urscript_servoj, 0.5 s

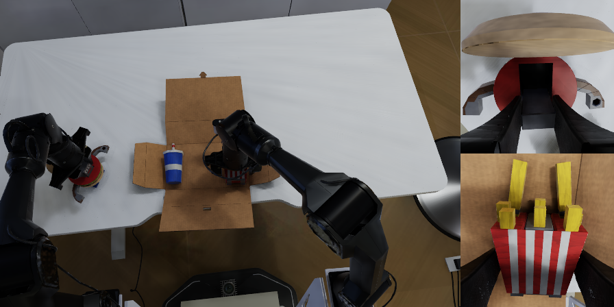R joints 37 114 -86 4 68 37, 297 -45 32, -6 1 -100, -3 -100 -1, 69. L joints 7 97 -71 -4 68 -59, 317 321 78, 2 1 -100, 92 -38 1, 28. Camera 31 -22 854, 36 -2 -93, -7 -100 -1
servoj([0.6531, 1.9861, -1.4993, 0.0670, 1.1818, 0.6471]) # right
rq_move(78) # right
servoj([0.1282, 1.6898, -1.2386, -0.0677, 1.1891, -1.0223]) # left
rq_move(183) # left

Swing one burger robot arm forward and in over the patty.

servoj([0.6715, 1.7552, -1.3636, 0.0399, 0.9946, 0.5313]) # right
rq_move(77) # right
servoj([0.1297, 1.6404, -1.2272, -0.0675, 1.1717, -1.0171]) # left
rq_move(255) # left
